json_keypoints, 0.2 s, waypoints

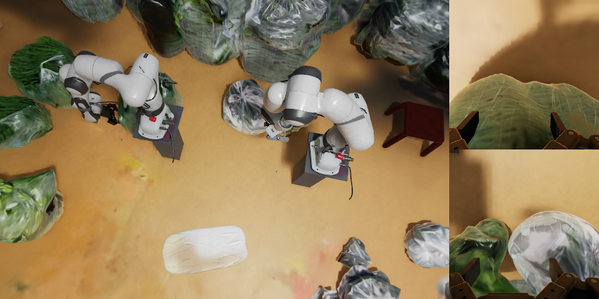R 130 -201 386, 34 3 -94, -9 100 0, 88. L 85 855 137, 19 -50 -84, 93 37 -1, 88. Camera -595 -11 1901, 32 5 -95, 20 -98 2
{"right": {"points": [89.6, -204.2, 498.3, 135.1, -254.9, 385.7, 125.8, -147.0, 385.4]}, "left": {"points": [62.4, 916.0, 238.4, 135.7, 875.6, 136.8, 35.0, 835.4, 138.0]}}

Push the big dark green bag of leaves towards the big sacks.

{"right": {"points": [89.3, -202.9, 498.7, 134.8, -254.4, 386.4, 125.6, -146.4, 385.4]}, "left": {"points": [80.4, 889.6, 240.8, 156.3, 844.4, 143.3, 55.4, 805.4, 142.8]}}
